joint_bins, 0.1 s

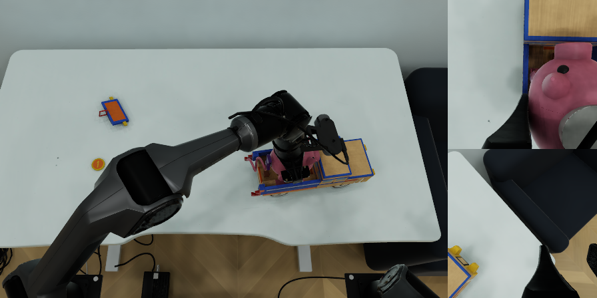R joints -47 58 -35 6 34 -12, 191 -486 275, 43 -40 -81, -64 -76 3, 42. L joints -56 140 -120 -3 62 24, 285 -151 146, 5 -25 -97, -99 -17 -1, 76. Camera -3 6 854, 40 -1 -92, 0 -100 1

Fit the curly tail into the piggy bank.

128 128 128 128 128 128 110 128 128 127 127 130 128 88
